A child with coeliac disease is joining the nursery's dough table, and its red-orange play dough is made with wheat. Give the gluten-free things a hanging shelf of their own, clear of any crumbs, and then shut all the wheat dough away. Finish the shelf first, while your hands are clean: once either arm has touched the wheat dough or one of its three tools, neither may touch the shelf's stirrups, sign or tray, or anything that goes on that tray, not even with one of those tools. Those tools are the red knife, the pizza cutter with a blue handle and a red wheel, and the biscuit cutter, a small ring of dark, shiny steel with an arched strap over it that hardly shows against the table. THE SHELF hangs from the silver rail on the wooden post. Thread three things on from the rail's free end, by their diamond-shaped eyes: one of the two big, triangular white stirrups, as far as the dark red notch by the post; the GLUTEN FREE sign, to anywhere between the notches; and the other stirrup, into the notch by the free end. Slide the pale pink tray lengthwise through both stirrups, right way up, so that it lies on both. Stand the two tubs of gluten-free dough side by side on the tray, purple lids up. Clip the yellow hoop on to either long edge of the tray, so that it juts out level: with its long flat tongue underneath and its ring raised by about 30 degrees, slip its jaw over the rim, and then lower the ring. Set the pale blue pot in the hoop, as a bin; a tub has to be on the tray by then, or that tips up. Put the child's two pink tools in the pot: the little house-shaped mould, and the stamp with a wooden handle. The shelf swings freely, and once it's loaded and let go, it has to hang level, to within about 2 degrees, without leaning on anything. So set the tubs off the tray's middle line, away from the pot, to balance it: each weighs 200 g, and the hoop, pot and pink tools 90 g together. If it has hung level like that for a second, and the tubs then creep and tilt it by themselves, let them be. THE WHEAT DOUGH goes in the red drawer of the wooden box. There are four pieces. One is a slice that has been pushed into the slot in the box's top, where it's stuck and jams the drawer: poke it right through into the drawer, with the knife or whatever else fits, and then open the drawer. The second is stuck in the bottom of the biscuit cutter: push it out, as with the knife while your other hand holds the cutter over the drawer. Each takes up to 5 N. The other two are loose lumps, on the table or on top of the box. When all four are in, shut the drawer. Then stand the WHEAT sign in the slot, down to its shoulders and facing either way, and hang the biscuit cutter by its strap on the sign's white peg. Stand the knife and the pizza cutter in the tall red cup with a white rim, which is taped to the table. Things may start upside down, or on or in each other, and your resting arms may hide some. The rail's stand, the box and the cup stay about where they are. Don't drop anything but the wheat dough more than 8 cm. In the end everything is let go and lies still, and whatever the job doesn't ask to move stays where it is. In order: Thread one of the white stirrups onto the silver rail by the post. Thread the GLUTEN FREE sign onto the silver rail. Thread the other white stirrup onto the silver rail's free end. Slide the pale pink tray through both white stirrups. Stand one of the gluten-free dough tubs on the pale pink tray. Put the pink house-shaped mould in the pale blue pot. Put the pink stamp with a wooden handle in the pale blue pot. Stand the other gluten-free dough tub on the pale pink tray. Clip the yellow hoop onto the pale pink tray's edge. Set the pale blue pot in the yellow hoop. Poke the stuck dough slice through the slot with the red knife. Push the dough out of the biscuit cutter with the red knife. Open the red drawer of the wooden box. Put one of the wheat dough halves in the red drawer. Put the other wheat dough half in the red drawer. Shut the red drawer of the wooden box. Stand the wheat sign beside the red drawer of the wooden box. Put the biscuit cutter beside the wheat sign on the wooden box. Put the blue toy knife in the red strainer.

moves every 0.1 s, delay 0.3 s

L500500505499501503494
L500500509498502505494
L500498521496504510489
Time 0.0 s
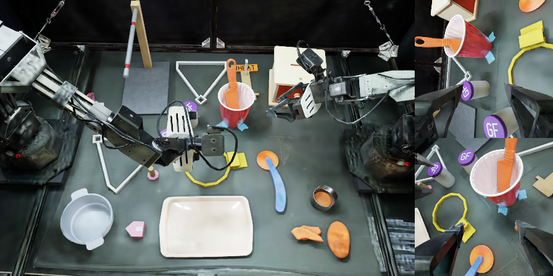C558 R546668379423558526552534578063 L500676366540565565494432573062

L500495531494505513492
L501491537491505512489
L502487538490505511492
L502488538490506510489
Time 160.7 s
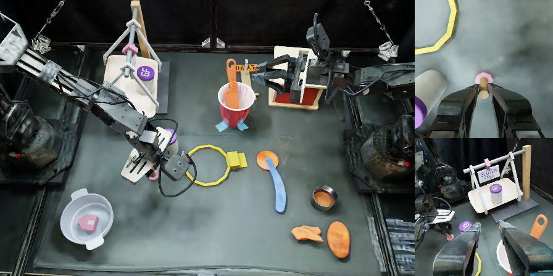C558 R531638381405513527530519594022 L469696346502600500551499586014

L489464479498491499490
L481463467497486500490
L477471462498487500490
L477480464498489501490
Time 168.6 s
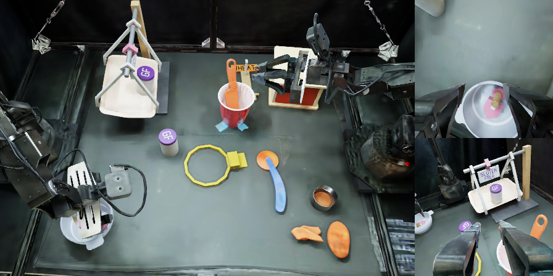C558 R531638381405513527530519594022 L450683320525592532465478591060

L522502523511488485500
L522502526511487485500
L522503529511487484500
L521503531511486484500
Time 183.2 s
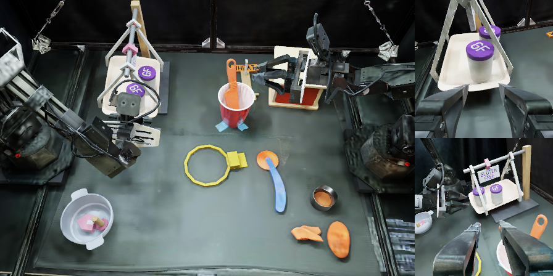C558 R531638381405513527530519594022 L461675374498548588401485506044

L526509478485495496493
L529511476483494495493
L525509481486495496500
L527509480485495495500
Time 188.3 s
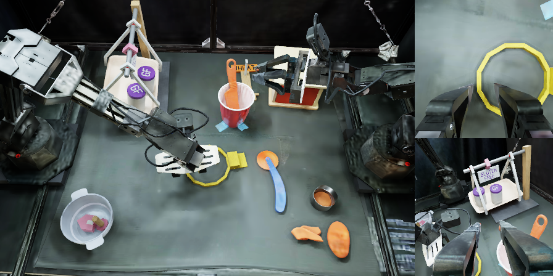C558 R531638381405513527530519594022 L495699350499594533401504484030

L493511502501500503500
L493511502501499503500
L493511502501499503500
L495507502
L497504501
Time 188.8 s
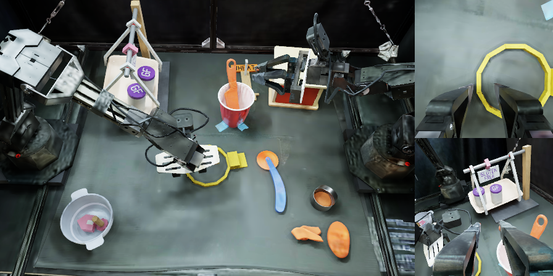C558 R531638381405513527530519594022 L495700350498594533401503484030

L498502501
hold
hold
hold
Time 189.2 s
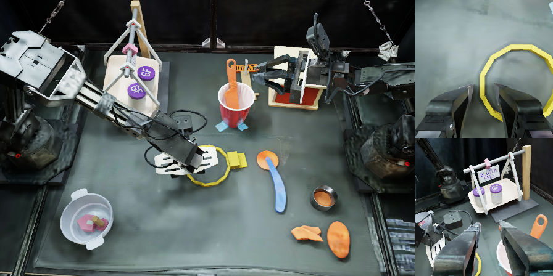C558 R531638381405513527530519594022 L493702351496594534401502484030

hold
L500500500500500500471
L501500500500500500471
L500500500500500500484
L500500500500500500496
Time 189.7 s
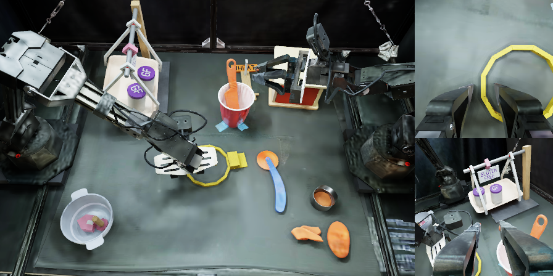C558 R531638381405513527530519594022 L493702351496594534401502484017

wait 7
L500496500
L500493500
L500479502
L500465504501500500496
L500448513502500499496
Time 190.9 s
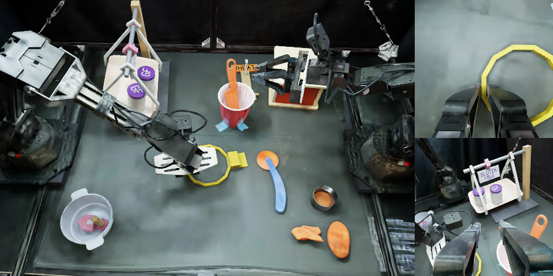C558 R531638381405513527530519594022 L493702351495594534401501483006

L499439521503500498496
L496434529504499497496
L493434534505499498496
L489436536505498498496
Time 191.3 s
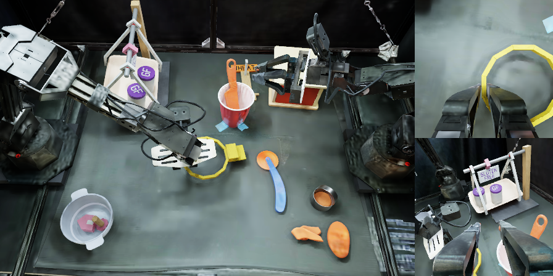C558 R531638381405513527530519594022 L491690355493593537401499483006

L487437537505498498496
L483439537504498498496
L480441537504497498496
L476443537505496498496
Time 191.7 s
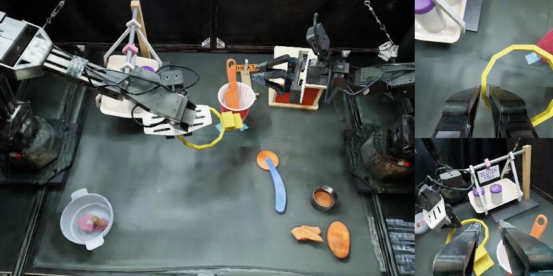C558 R531638381405513527530519594022 L487670367492590542402500480006

L472445537505496499496
L467447536504496500496
L464449536504495500496
L459453534504495500496
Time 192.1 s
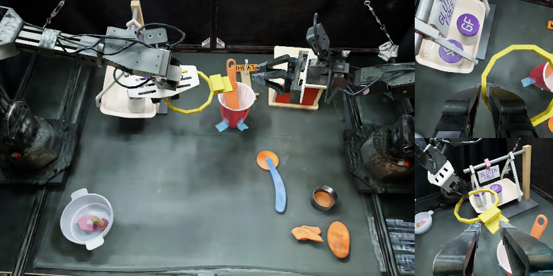C558 R531638381405513527530519594022 L477650382489588546403501475006

L456456533504495501496
L459464526503496502496
L462473521502496503496
L465478517502497503496
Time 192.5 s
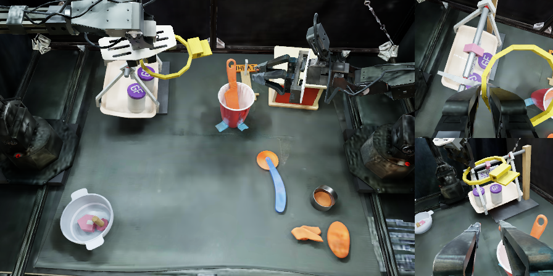C558 R531638381405513527530519594022 L464636393485586549405500470006

L475485512501498502496
L473487510501498503496
L469488510500498505496
L463487512500498506496
